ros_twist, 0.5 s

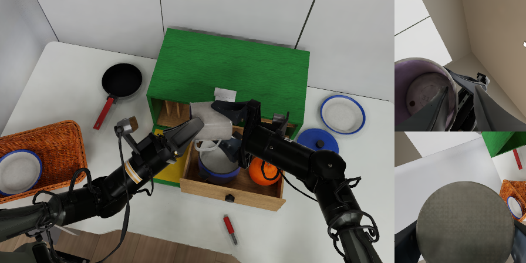R 335 -28 355, 39 90 -22, -38 -6 -92, 80. L 302 14 393, 70 -65 29, -50 -16 85, 25. Camera 12 -48 990, 42 8 -91, 20 -98 0

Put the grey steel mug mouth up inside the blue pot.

right_twist: {linear: {x: 0.000, y: 0.000, z: 0.000}, angular: {x: 0.00, y: 0.00, z: 0.00}}
right_gripper: {position: 0.065}
left_twist: {linear: {x: 0.001, y: 0.001, z: -0.001}, angular: {x: 0.01, y: -0.01, z: 0.00}}
left_gripper: {position: 0.000}
